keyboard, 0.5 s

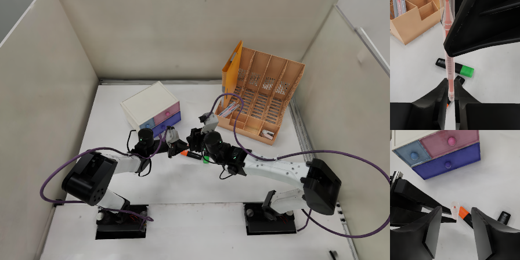R 4 767 440, -50 34 80, 86 26 43, 41. L -26 837 435, 95 15 28, 28 -1 -96, 10. Camera 969, 1 85 52, 100 -1 0

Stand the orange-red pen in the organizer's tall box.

R> f1 x4 L> f1 s1 x10
